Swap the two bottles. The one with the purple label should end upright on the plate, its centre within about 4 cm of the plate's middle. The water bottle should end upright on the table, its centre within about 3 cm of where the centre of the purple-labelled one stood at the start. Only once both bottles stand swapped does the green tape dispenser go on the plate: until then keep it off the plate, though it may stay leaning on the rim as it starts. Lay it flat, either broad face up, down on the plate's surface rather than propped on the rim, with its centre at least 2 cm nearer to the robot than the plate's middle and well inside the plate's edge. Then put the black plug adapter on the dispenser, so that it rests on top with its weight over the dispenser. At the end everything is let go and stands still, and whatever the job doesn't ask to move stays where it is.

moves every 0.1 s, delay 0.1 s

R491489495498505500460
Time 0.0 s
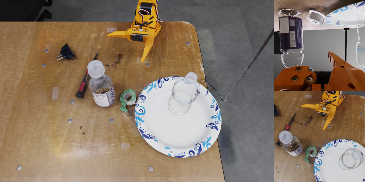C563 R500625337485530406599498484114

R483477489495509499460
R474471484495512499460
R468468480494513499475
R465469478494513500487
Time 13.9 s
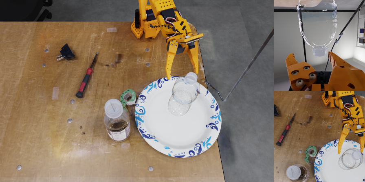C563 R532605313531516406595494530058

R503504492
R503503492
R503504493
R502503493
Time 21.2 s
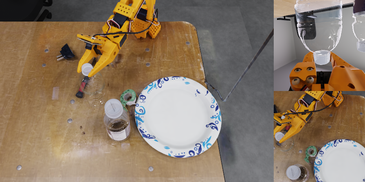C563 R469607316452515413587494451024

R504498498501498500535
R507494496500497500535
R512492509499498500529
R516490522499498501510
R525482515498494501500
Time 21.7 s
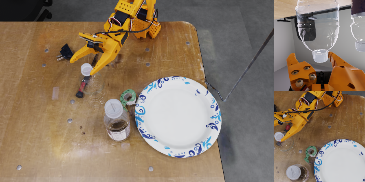C563 R470607319453517414587494451057

R531476504498490501500
R531478489498487501500
R528481477498487501500
R520488480500490500500
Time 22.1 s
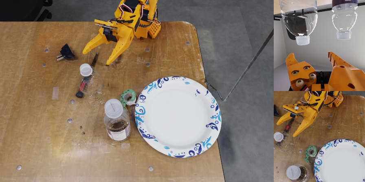C563 R481600319464516408593494463058

R516498479500492500500
R516501475498492501500
R516503476499492501500
R510499487498495501500
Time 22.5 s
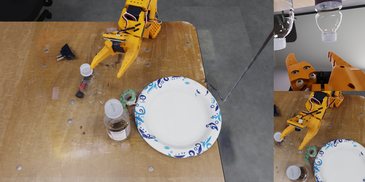C563 R487601310474518405596494472058

R508500490498497500500
R508502489498497500500
R508503489499496501500
R508501491499497501500
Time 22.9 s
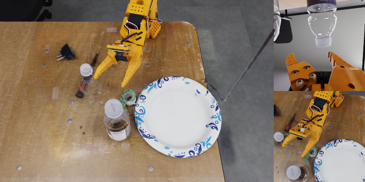C563 R489603305477518404597494476058

R507500492498497500500
R507499492498497500500
R507500493499497500500
R507499493498497500500
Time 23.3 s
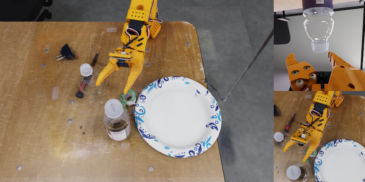C563 R490605302479519404597494478058

R506498493498498501500
R505498496
R504496498
R505495499
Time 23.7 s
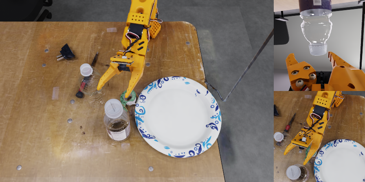C563 R490606301480518404598494479058

R505496499
R504496499
R504496499
R502496499
R501497500
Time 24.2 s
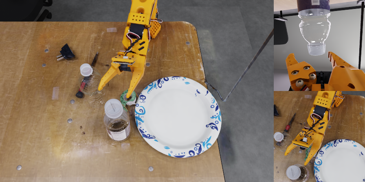C563 R491605300481518403598494480058

hold
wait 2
R499502491
R498504483
R497505483
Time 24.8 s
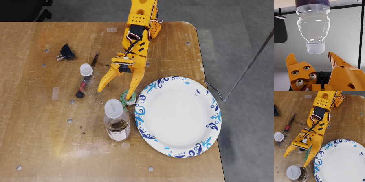C563 R491604298481516403598494480058

R498504491
R498503492
R498504491
R498505492
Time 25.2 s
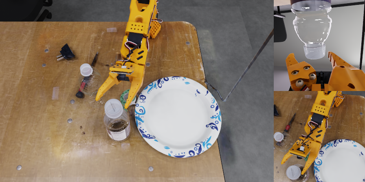C563 R490605293482514403598494481058

R499504493
R499503493
R498503493
R498504493
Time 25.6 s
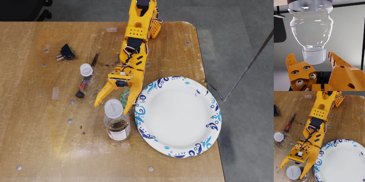C563 R490605290482514403598494480058

R499503495
R499502498
R500502500
R500503500
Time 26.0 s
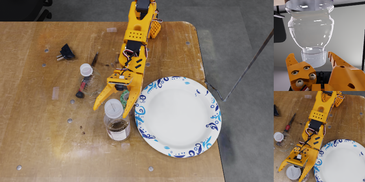C563 R489606289482514403598494481058

hold
hold
R500502500
hold
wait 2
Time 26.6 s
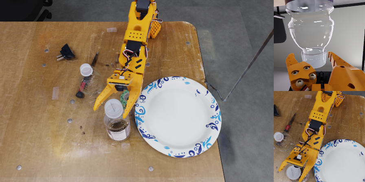C563 R489606289482515403598494480058

hold
R495501501501502500460
R490501502501503500460
R491500502500503500460
R494499501500502500464
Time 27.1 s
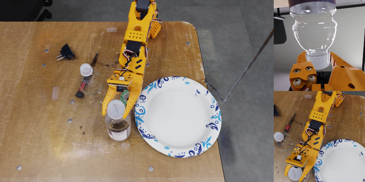C563 R489607289482516403598494480037

R494499501500502500464
R494499501500502500464
R495490502499502500490
R495482502498502500490
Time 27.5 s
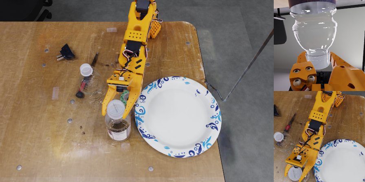C563 R489607289481518403598494480037

R501474501498500500490
R507472500498498500490
R506481500497498501490
R503491500
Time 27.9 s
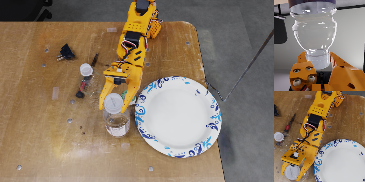C563 R489599289481518403598494480037

R502497500
R502497500
R502497500
R502497500
R501498500
hold
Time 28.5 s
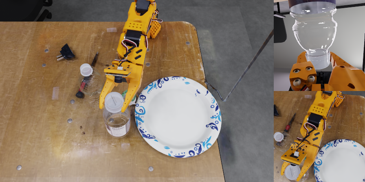C563 R489598289481517403598494480037

hold
R512497500500497500490
R523495501499493500490
R532496502499491500490
R535495503499490500490
R527495503499492500490
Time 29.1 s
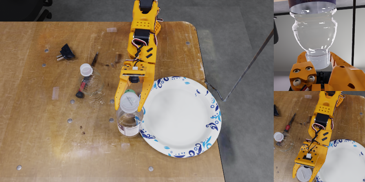C563 R499598289491518402599494490037

R527497504499492500490
R532498505499491500490
R528498504499492500490
R527499505499492500490
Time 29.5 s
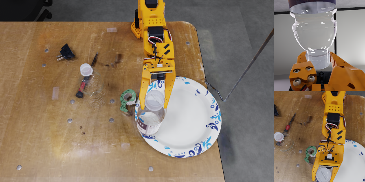C563 R512598290504519402600494503037

R532500507498490500490
R528501506499491500490
R527502506499492500490
R528503507499491499490
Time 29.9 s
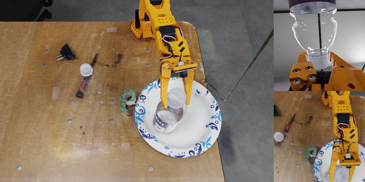C563 R524599292516518403599494515037

R527504508499492499490
R519506506499494500490
R513508504500496500490
R509508503500497500490
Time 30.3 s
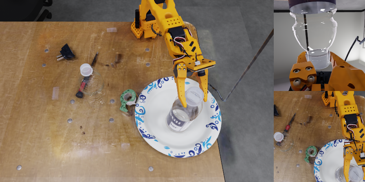C563 R533602294526518405597494525037

R507507502
R506506502500498500490
R505506502
R504504501
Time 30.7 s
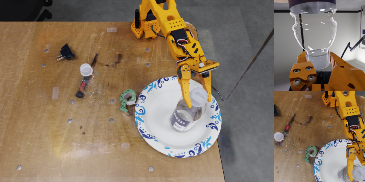C563 R536605295529518406596494528037

R502506500
R500507500
R500509500
R500506500
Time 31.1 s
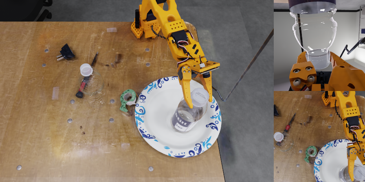C563 R537606295530516406595494529037

R500503500
R500503500
R500502500
R499503500
R499503500
R500502500
R500502500
hold
R502497501500499500516
R505493502499498500516
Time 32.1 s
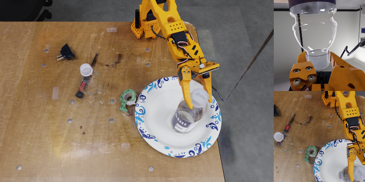C563 R537606295530516406595494529037

R500491516499498500514
R492491529
R492491523
R486496519503502503500
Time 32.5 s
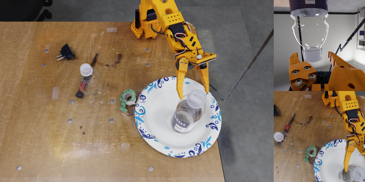C563 R536606302531519407595494531052

R478502522508504507500
R481501516506504506500
R482502508506504506500
R479506507511505508500
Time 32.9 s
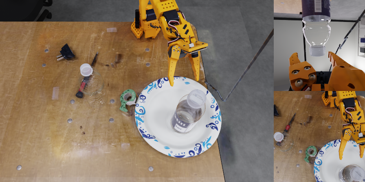C563 R531607310528529408596498528052

R476509507513506508500
R477508506512506508500
R477508505513505508500
R477510505514505507500
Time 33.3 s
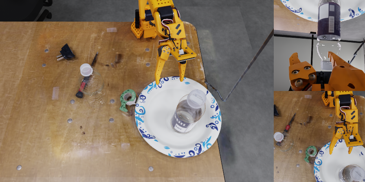C563 R523613313517552416597504523052

R477510504514506506500
R476511504515506506500
R476512503516505506500
R476512503516505505500
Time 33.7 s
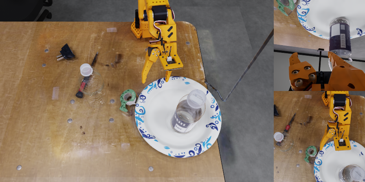C563 R515618316507571430598508518052

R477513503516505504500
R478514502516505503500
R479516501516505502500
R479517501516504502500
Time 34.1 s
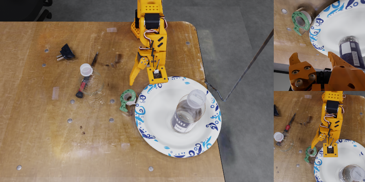C563 R507625318499587450599509514052

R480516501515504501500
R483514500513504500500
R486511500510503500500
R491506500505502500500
